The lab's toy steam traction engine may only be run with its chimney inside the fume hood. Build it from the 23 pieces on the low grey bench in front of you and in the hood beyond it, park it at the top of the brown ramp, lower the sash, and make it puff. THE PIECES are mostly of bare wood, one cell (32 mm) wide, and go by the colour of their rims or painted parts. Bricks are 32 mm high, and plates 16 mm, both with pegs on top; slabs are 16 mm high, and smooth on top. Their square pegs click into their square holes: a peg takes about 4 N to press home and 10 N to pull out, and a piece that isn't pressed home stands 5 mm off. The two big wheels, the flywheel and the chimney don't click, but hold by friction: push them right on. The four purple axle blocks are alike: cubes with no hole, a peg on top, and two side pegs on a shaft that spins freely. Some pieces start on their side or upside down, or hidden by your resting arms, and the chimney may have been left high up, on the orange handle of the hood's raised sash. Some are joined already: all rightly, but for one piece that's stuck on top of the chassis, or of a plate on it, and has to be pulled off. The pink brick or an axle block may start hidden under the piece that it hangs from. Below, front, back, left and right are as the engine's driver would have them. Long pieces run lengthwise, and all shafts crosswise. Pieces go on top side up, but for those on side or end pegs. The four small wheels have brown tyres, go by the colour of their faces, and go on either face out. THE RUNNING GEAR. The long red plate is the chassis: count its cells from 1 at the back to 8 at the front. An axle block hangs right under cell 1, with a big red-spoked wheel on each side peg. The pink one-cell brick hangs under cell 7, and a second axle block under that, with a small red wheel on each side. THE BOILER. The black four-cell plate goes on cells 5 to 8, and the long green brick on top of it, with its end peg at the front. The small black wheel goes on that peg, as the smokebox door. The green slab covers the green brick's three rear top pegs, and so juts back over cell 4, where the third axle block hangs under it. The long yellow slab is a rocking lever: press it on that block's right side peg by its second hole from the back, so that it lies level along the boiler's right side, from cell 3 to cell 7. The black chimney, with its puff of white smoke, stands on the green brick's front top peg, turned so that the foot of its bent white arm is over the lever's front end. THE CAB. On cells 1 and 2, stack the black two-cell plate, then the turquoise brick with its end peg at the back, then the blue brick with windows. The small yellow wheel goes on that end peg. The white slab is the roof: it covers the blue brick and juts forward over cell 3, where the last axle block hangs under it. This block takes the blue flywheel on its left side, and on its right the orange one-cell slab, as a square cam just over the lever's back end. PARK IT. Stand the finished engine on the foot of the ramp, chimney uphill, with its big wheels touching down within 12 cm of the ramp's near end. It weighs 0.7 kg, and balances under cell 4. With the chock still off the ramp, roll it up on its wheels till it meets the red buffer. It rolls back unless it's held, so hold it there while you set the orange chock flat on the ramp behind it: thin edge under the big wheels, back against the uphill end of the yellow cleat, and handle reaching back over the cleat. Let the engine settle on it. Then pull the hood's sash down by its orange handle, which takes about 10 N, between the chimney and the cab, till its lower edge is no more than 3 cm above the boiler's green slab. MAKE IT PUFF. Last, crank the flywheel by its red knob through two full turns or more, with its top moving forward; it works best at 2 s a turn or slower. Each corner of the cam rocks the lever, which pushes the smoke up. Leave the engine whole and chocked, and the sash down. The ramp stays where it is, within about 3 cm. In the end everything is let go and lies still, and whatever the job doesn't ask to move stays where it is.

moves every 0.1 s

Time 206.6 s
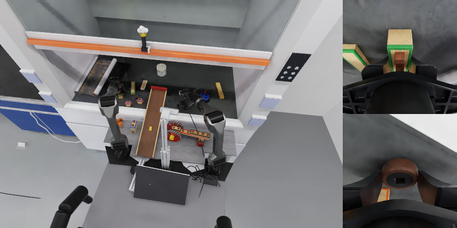C554 R528773462484591538407499464051 L405772496493581559401500487031

R501503499 L501502500
R501503499
R501503499
R501503499
R501503499
R501502499
R501502499
R501502499 L500489500
R501502500 L499476500501500501490
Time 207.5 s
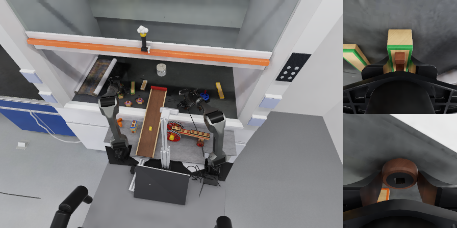C554 R528773462484591538407499464051 L405772497493581558401500487031

R501502500 L500463504505502504490
R501502499 L500450508510504507490
L500449508512504508490
L503446510515506510490
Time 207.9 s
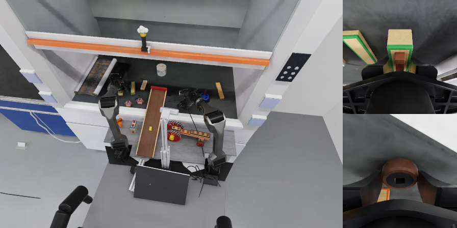C554 R528773462484591538407499464051 L406764499491577563400495491031

L506444512518507512490
L504452511516506510490
R500489499 L508453510517507510490
R500477500500501500490 L511453508518509512490
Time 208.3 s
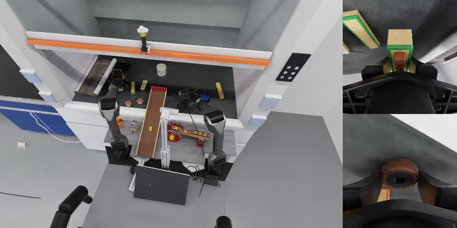C554 R528773462484592537407499464051 L409754503489567573401486498031

R499465496500506505490 L519454506520512514490
R496454492501512509490 L524455505520514514490
R493448491503517514490 L530459501520516513490
R490445490504519517490 L533461499519517513490
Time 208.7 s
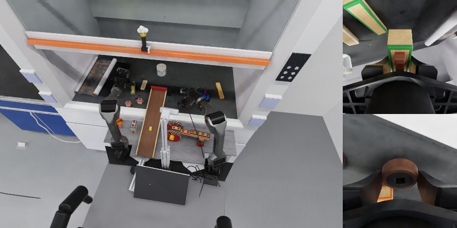C554 R529767459483592536403492476051 L418747504494554584404472511031

R488449489504519518490 L537463496519518513490
R488454487503519518490 L539464494519519512490
R489458485502518517490 L541465491519520510490
R488459484501517517490 L542466488518520508490
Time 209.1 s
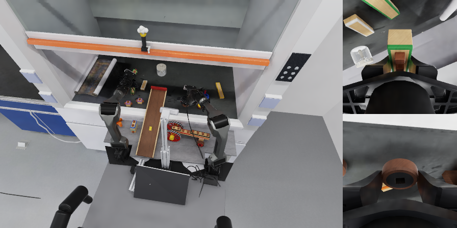C554 R527758456478589540403476499051 L431743502507542591413458526031

R489465488502512513490 L531470490514515505490
R490466488502511513490 L531472488513514503490
R490466486502512514490 L533474485513515503490
R490467488502510513490 L530476486512513502490
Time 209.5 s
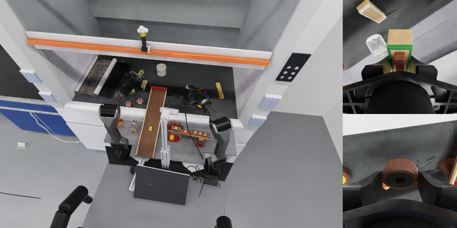C554 R526753453474587542407466513051 L442740499521534592421450536031

R489466488502511513490 L532477483512514502490
R489466487501511514490 L533477480512515502490
R490468487501510513490 L530478481511514501490
R490468486501510513490 L531479479511515501490
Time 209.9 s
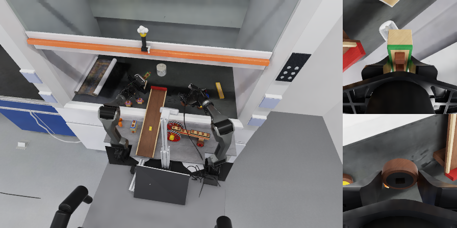C554 R525749450470585544414456526051 L453738493535528589430445545031

R490468486501511514490 L532480476511516500490
R490469486501510514490 L530482477510515500490
R490468486501510514490 L530483474509515499490
R490468485501510514490 L530484472508515498490
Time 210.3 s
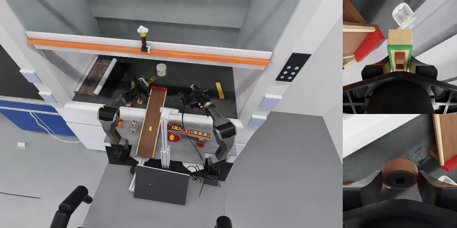C554 R524744447467582546424448538051 L463737486550524583441439553031

R490470486501510514490 L528485473507514498490
R491470486501510514490 L527486471507515498490
R490470485500510515490 L527487469507515497490
R490470486500509515490 L525488469506514497490
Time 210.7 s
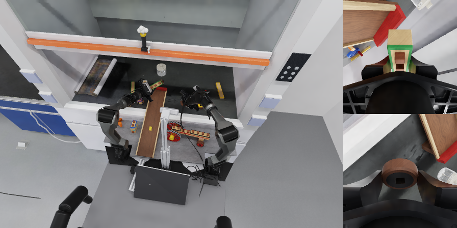C554 R523740443463579548436441549051 L474737476565521573452436560031

R490470486500509515490 L524489467505514497490
R491471485500510515490 L522490466505515497490
R491472485500509514490 L521491467504514496490
R491472485499509515490 L520492465503514496490
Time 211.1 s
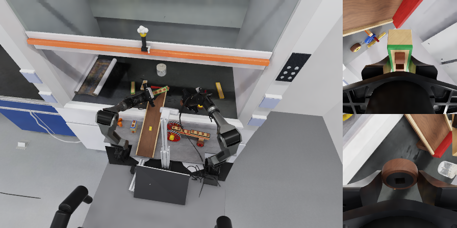C554 R522735439460577550450436558051 L482738464578519560465433566031

R491472486499509515490 L518493464502514496490
R491472485499509515490 L517494465502514496490
R492472484498509516490 L515495464501514496490
R491472482498510517490 L514496463501513496490
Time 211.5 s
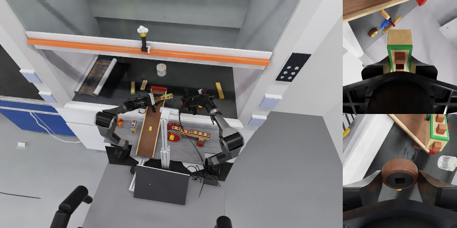C554 R522731436456573552467433566051 L489739451588518544479432570031

R491474485499508515490 L510495472500510496490
R492475485498508515490 L508495476500508495490
R492475486498507515490 L506495479499507495490
R492477487499506514490 L504495483499505495490
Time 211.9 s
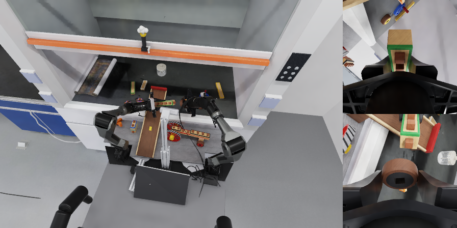C554 R521727431453570553483433572051 L493739441593517532488432572031

R487483493501503510490 L501493493499502496490
R484488498502501506490 L499493501499498496490
R483490502503500505490 L498492505499497496490
R485491505504500503490 L498492506499496496490
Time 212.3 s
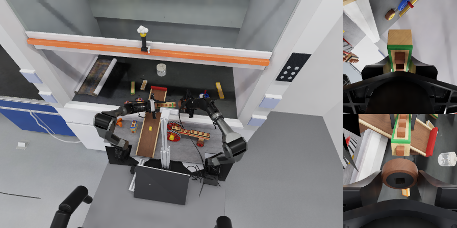C554 R518727430450569553488434574051 L494740438594517528491432572031

R489492505504500502490 L498493507498496496490
R489492506504500502490 L498493507498496496490
R489492506504499502490 L498494507498496496490
R487492506504499502490 L498495506499497497490
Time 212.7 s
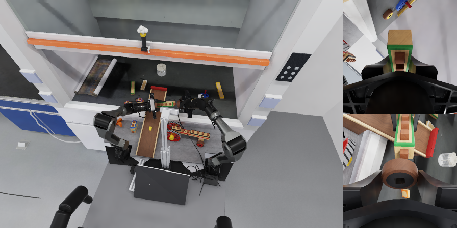C554 R516728431450569553488434574051 L493738439594516530488433573031

R487493506504499502490 L498497504
R490491505504500503490 L499499502
R492489504504500503490
R494488503504500502490
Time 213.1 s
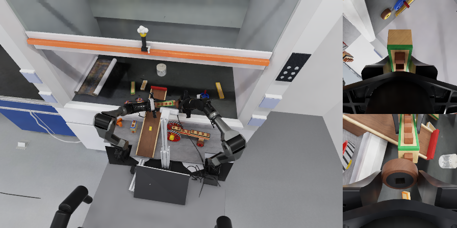C554 R514729431450569553488434574051 L493738440594515531486433573031

R494488503504499502490
R494488503504499502490
R494488503504499502490
R495488503504499502490
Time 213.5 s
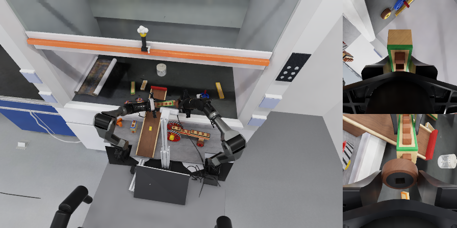C554 R514728431450568554489433574051 L493738440594514531486433573031

R497490503503500501490
R498494502
R499497501
hold
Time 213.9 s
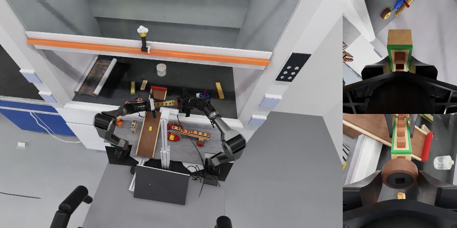C554 R513727432449566555489432572051 L493738440594514531486433573031

hold
hold
R498498499
R495497498500500501490
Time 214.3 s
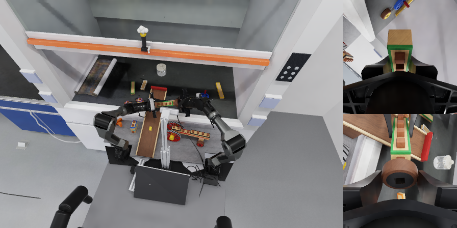C554 R513726432449566555489432572051 L493738440594514531486433573031

R495498498
R496500499
R497501501
R498502502
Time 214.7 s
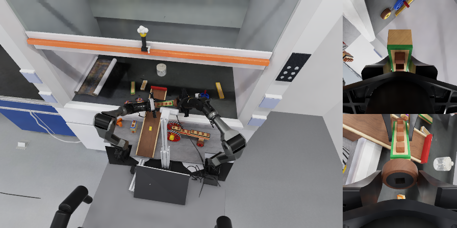C554 R511726432449566555490432572051 L493738440594514531486433573031

R499502502
hold
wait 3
R500502500
R499503500
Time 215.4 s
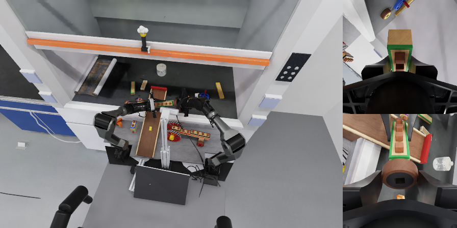C554 R511726432448565555490431572051 L493738440594514531486433573031

R499504500
R499504500
R500505500
R500505501
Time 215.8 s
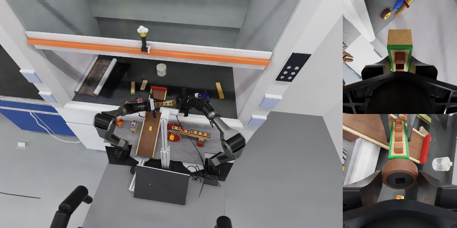C554 R511726433448565556490431572051 L493738440594514531486433573031

R500506501
R499506501
R499506500
R499505500
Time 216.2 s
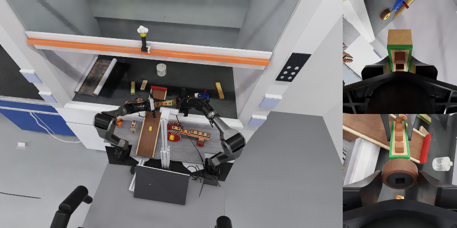C554 R511727433448565556491431572051 L493738440594515532486433573031

R498505500
R498506500
R497506500
R497505500
R497505500
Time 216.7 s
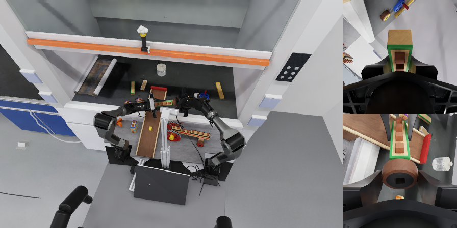C554 R510727433449565556490431572051 L493738440594515532486433573031

R498505500 L501499498
R498504500 L501499498
R498504500 L501499498
R498504500 L501499498
R498504499 L501498498
R498503499 L501498498
R498502499 L501498498
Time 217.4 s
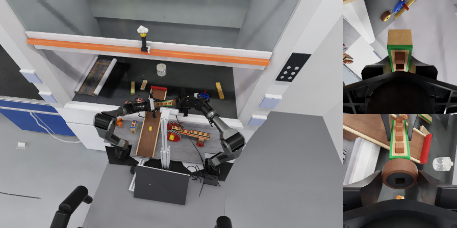C554 R510727433449565556490431572051 L493739441593515532486433573031

R498502499 L501498498
R499502500 L501497498
R499502499 L501497499
R499502499 L501497499
L501497499
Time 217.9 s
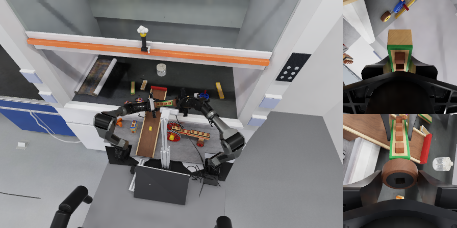C554 R510728433449565556490431572051 L492739441593516532486433573031

L501497498
L501498498
L501498498
R502500498 L501498499
R505498497 L501498499
R506498497 L501498499
R508497496 L501498499
R507498497 L501498499
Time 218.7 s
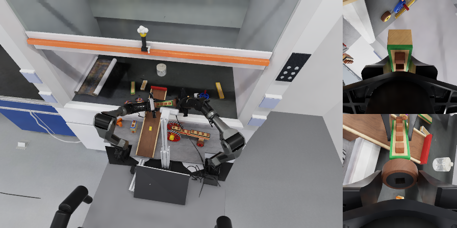C554 R510728433449565556490431571051 L492739440593516532486433573031

R506499498 L501498499
R504500498
R503501499
R502502500
R501502501
R500503501
R499503501
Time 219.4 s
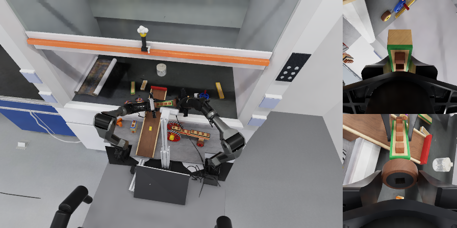C554 R510728433448565556490431571051 L492739440593515532486433573031

R499503501
R499503501
R499503501
R499503501
R499503501
R499503501
R499503501
R499503501
R499503501
R499503501
R499503501
R499503501
R499503501
R502501500
R506499498
R505499498
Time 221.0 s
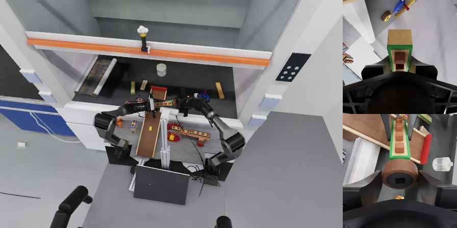C554 R510728433449565556490431571051 L493739440593516532486433573031

R506499498
R507497497
R506498497
R504498497
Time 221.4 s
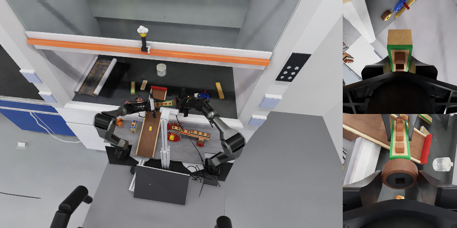C554 R510727433449565556490431572051 L493738440594515532486433573031

R502499499
R501500499
R500500500
R499501500
R497502500
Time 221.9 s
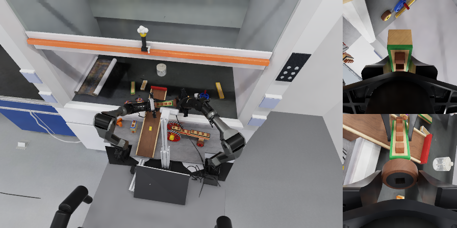C554 R510727433449565556490431572051 L493738440594515532486433573031

R496502501
R497502501
R497502501
R497502500
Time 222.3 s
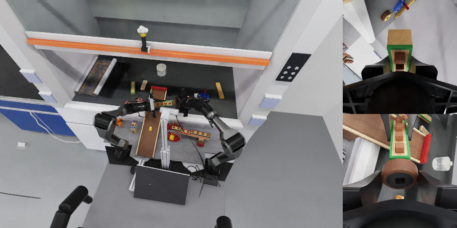C554 R510727433449565556490431571051 L493738440594515532486433573031

R497502500
R498502500
R498502500
R498502500
R498502500
R498502500
R497502500
R497502500
R498502500
R498502500
R501500499
R504498497
R504499498
R504498497
R505497496
R504497496
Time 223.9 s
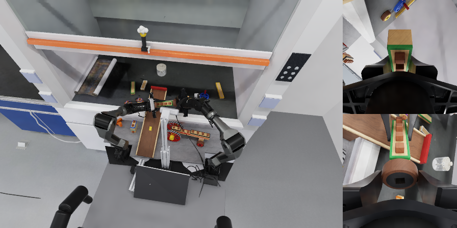C554 R510727433449565556490431571051 L493738440594515532486433573031

R503497496
R502498497
R500499498
R499499499
R498500499
R497501499
R495502500
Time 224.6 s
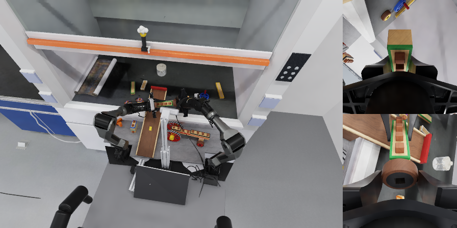C554 R510727433449565556490431572051 L493738440594515532486433573031

R496501500
R496501500
R496501500
R496501500
R496501500
R496501500
R496501500
R496501500
R496501500
R496501500
R496501500
R496501499
R496501499
R499499498
R503497497
R502498497
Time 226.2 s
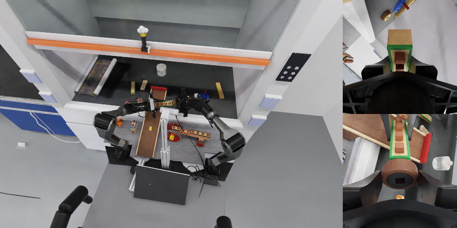C554 R510727433449565556490431571051 L493738440594515532486433573031

R503497497
R504495496
R503496496
R502496496
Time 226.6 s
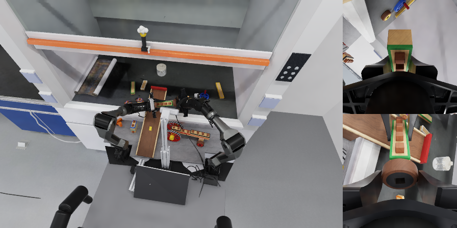C554 R510727433449565556490431571051 L493738440594515532486433573031

R500497497
R499498497
R498498498
R497499498
R496500499
R494501499
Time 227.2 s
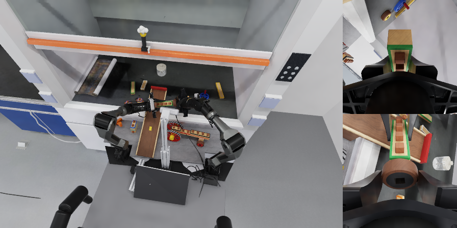C554 R510727433450565556490431572051 L493738440594515532486433573031

R495500499
R495500499
R495500499
R495500499
R495500499
R495500499
R495500499
R495500499
R495500499
R495500499
R495500499
R495500499
R495500499
R498499499
R501499499
